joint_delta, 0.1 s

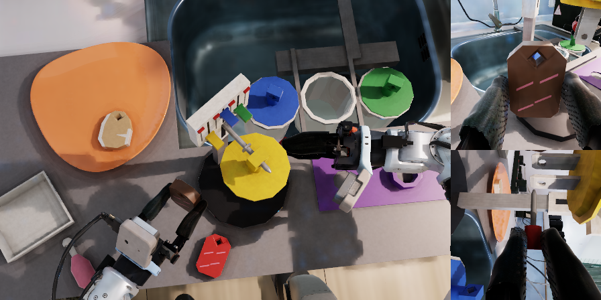R joints -44 -59 33 32 -40 -69 -13, 317 -97 141, 35 93 -10, 4 10 99, 14. L joints -2 36 0 -29 -39 27 -31, 284 72 124, 63 -77 -10, -77 -64 7, 42. Camera 163 45 803, 25 -7 -97, -28 -96 0

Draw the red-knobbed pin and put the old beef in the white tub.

R501499499495513505505490 L480561623431352678596489
